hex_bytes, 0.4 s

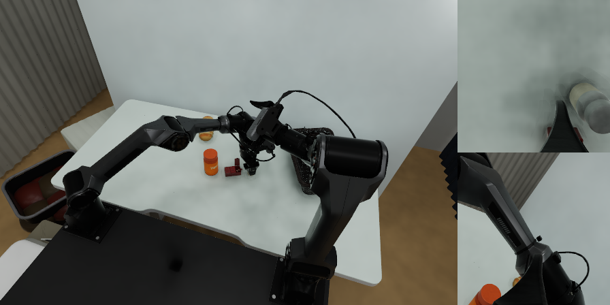R 51 491 620, -71 7 70, 54 -57 61, 79. L 90 803 709, 16 99 3, 17 0 -99, 50. Camera 846, 0 72 70, 100 -1 0

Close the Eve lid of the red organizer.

6F09646F66E273981731C66875C7947F2740821184
